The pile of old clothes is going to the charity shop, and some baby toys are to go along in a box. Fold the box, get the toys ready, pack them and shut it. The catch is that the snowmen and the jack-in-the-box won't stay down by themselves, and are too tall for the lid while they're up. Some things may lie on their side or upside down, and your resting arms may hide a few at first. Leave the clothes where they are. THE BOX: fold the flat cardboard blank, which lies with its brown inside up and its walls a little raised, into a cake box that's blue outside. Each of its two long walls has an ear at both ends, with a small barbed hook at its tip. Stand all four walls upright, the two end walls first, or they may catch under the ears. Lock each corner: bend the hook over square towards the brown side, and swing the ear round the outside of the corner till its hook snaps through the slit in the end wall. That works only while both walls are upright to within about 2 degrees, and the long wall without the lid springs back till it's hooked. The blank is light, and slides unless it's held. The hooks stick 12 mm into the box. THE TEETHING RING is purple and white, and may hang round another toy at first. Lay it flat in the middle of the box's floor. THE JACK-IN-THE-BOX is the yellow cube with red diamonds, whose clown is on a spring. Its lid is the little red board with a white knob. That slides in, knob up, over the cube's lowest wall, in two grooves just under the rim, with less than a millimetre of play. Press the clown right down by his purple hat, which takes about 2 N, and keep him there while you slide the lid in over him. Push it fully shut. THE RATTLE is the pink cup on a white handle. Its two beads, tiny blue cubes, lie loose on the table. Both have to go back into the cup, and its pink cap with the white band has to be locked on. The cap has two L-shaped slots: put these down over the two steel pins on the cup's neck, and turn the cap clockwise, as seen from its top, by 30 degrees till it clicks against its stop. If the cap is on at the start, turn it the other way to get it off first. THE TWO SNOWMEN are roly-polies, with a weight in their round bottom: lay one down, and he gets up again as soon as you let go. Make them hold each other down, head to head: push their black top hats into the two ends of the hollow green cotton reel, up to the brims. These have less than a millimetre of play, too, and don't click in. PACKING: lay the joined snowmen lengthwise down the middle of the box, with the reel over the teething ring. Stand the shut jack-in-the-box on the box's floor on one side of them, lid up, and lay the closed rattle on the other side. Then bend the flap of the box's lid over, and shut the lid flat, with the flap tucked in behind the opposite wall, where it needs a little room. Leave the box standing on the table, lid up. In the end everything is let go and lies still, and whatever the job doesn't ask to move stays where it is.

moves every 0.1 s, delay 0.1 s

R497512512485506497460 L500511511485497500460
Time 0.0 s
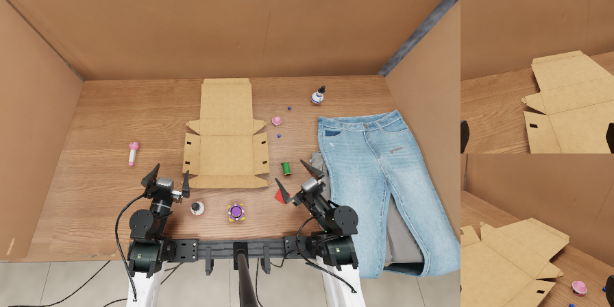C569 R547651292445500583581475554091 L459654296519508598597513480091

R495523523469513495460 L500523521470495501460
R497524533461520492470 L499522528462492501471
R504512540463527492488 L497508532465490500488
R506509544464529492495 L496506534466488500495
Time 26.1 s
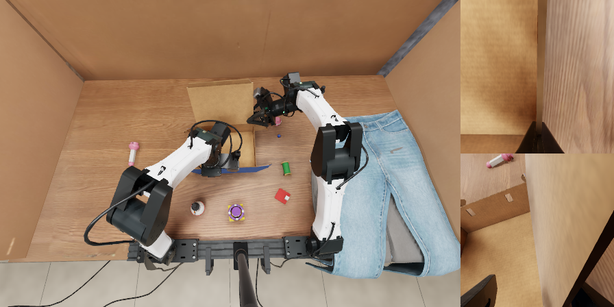C569 R520671352412548497515532593046 L486690304501600500500500400002

R512498507 L498503497
R511496506 L498503497
R510495506 L498503498
R509496505 L499502499
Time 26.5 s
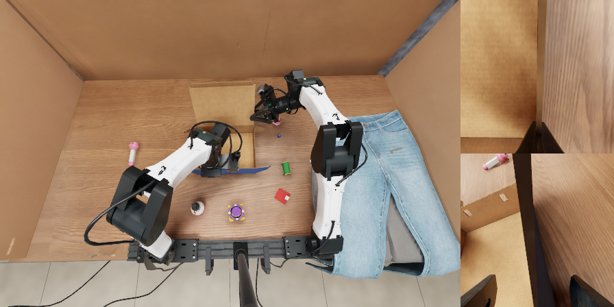C569 R524670353413548497517536592046 L486690303501600500499500400002

R507498504 L499502499
R507498504 L499502499
R508498504 L499502499
R507498504
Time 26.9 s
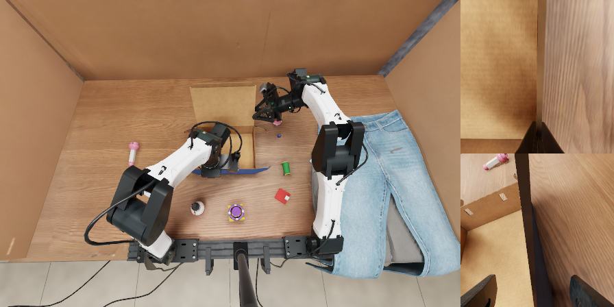C569 R526669353413548497517536592046 L486691303500600500499500400002

R505499504
R503500503
R501500502
R501500502
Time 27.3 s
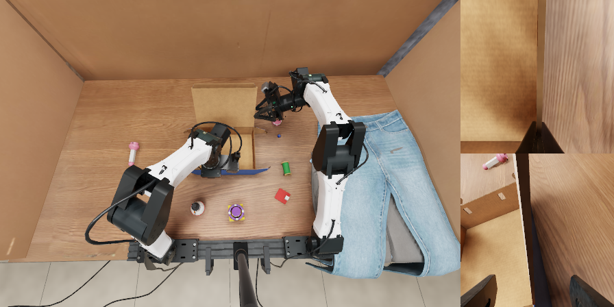C569 R527669354413548497517535592046 L486691303500600499499499400002

R501500502
hold
hold
hold
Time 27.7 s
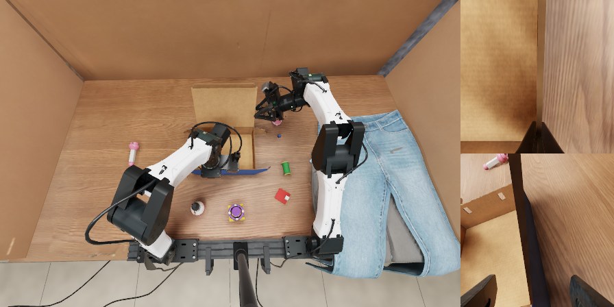C569 R527669354412548497516535592046 L486691303500600499499499400002

hold
hold
hold
hold
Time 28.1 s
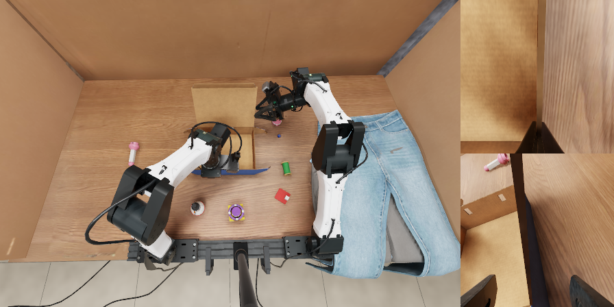C569 R527669354412547497516535593046 L486691303500600499499499400002

R506499496516506499484 L500499501500499500490
R512497492531511498484
R522491475521522487492
R529482471510532477500
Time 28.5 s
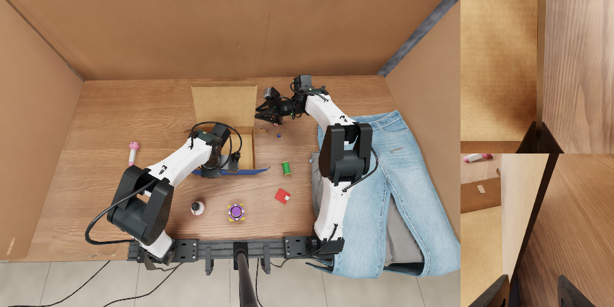C569 R529673353413546518523505597031 L486691303500600499499499400002

R531497475497535469500
R533518481488536465500
R526542487482529468500
R524554489480523471500
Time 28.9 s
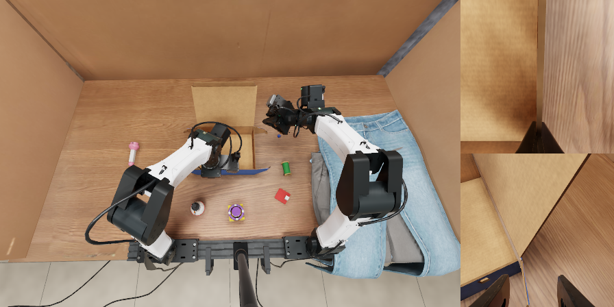C569 R537673346439570536550500587030 L486691303500600499500499400002

R520549494487516480500
R514546499493511487500
R509534500497507493500
R505529495497504495500
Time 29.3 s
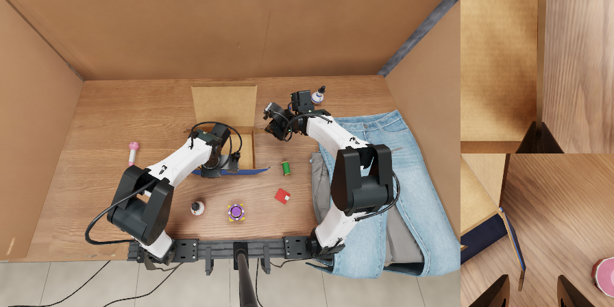C569 R541685347453581535559500580030 L486691303500600499500499400002

R503521492497503496500
R502515492498503497500
R501510493498503497500
R501508493498502497500
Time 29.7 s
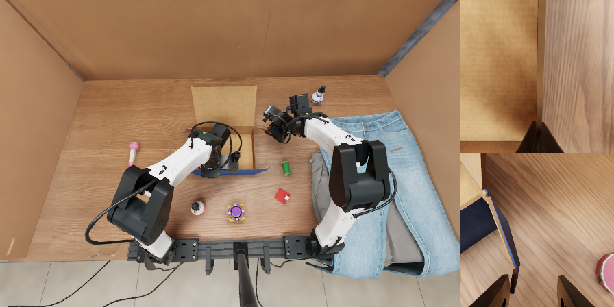C569 R541689346454582534560500580030 L486691303500600499500499400002

R501508493498502497500
R501508493498502497500
R501507494499502498500
R501503497
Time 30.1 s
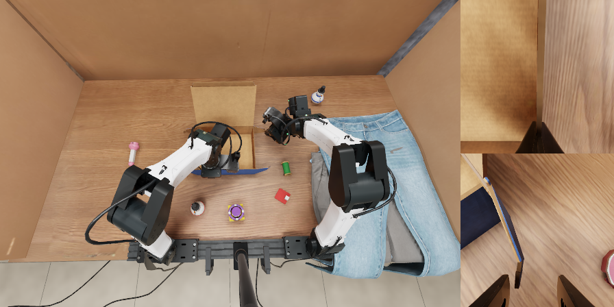C569 R541691345456584533561500579030 L486691303500600499501499400002

hold
R500497501
R499496501
R499496501
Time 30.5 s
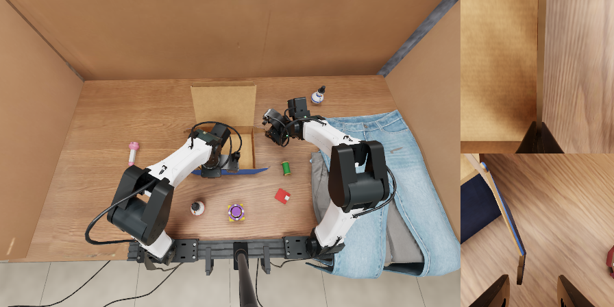C569 R542692344457584533562500579030 L486691303500600499501499400002

R499496501
R500496501
R500496501
R500496501
R500496501
R500496501501500500470
R500496501501500500470
R500497501501500500491
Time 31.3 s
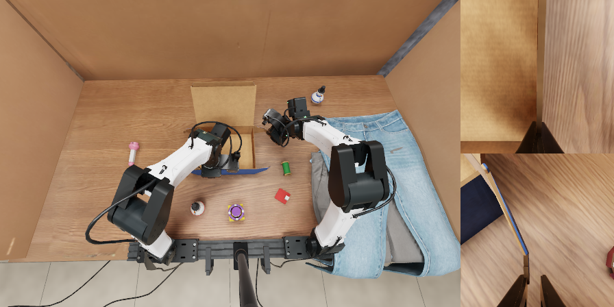C569 R542692344457584533562500579003 L486691303500600499501499400002

R500497501
R500497501
R500497500
R497497498501516501498
R493498496501532501498
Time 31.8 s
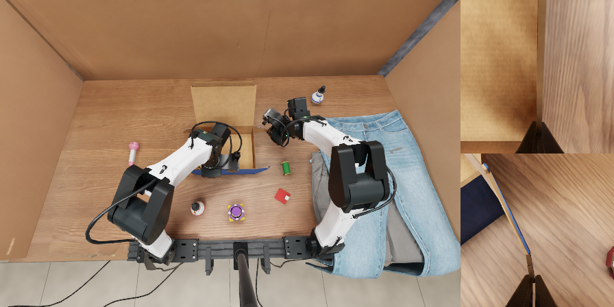C569 R542692344458583536564499577003 L486691303500600499501499400002

R492498496500544501498
R493498499500551502498
R497498504500555502498
R500499506501558503498
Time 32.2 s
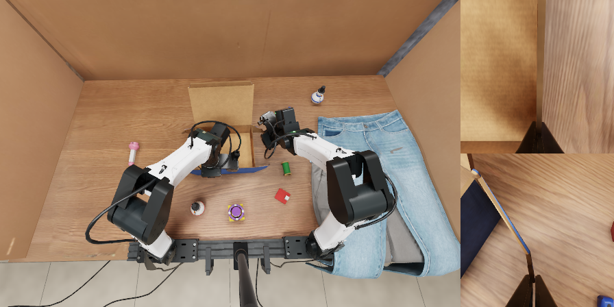C569 R537692342478583550591499542003 L486691304500600499504499400002

R502499509503558503498 L501500499500503500498
R502498511504558503498 L501500499500503499498
R503498514504549503498
R502499517506540503498
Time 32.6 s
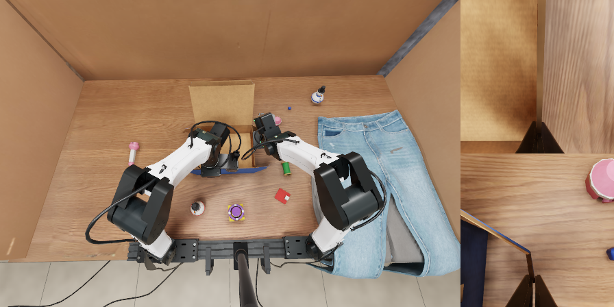C569 R536691340505584554600499492003 L486691304500600499502499400002

R503499517506526502498
R502499515506516501498
R501499514504510500498
R500499513503507500498 L501500498
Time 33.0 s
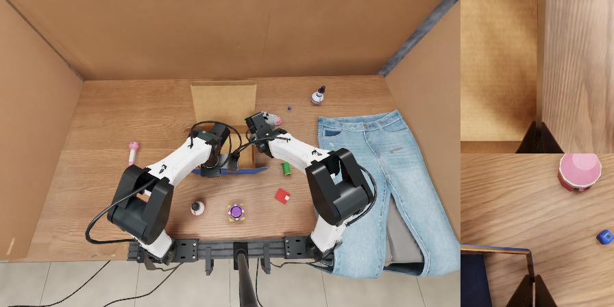C569 R537691341514583554597501474003 L486691304500600500499500400002

R500499513503505500498 L501500498
R499499513503505499498 L500500498
R500500510503503499498 L500500498
R500500506 L501500498
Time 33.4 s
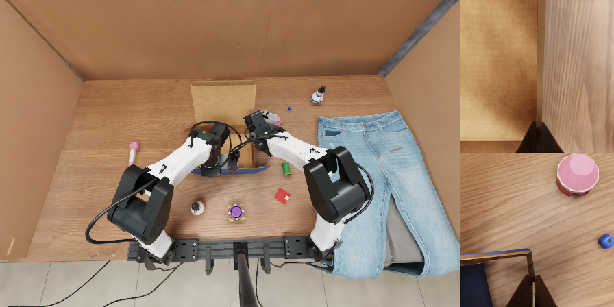C569 R537691344516582555595502470003 L486691304500600500500500400002

R500500503 L501500498
R500500502 L501500498
hold
hold
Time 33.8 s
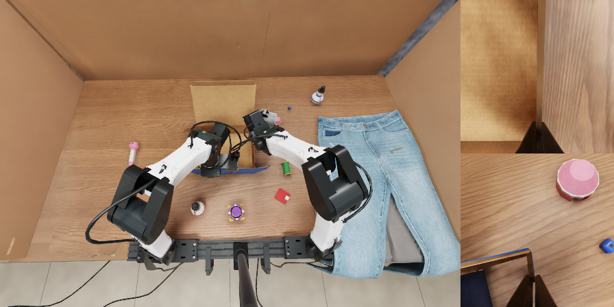C569 R537691344516581556595502470003 L486691304500600500500500400002

hold
hold
R500500500500500500532
R501500500499500500532
